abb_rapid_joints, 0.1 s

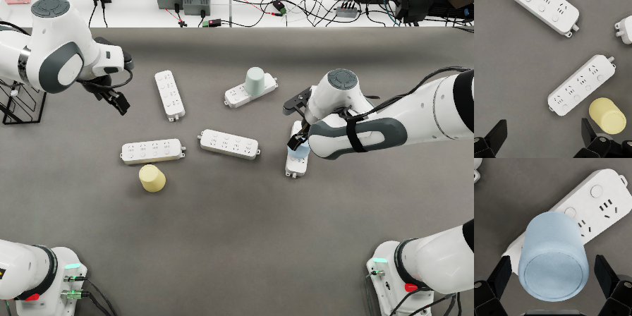R joints 18 7 14 -144 -1 153 -2, 396 -255 90, 1 5 -100, 58 -81 -3, 88. L joints -13 -8 -9 -135 -1 127 13, 446 339 241, 0 1 -100, -58 -82 -1, 88. Camera -63 -3 1034, 39 -3 -92, -2 -100 2
T_ROB_R: MoveAbsJ [18.2,7.4,14.1,-143.8,-0.7,153.3,-1.8], vmax, fine, tool0;
T_ROB_R: g_MoveTo 88.4;
T_ROB_L: MoveAbsJ [-13.3,-8.0,-9.1,-134.6,-1.1,126.6,13.2], vmax, fine, tool0;
T_ROB_L: g_MoveTo 87.7;

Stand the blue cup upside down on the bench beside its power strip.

T_ROB_R: MoveAbsJ [18.3,7.7,14.1,-143.5,-0.8,153.2,-1.8], vmax, fine, tool0;
T_ROB_R: g_MoveTo 84.2;
T_ROB_L: g_MoveTo 88.4;
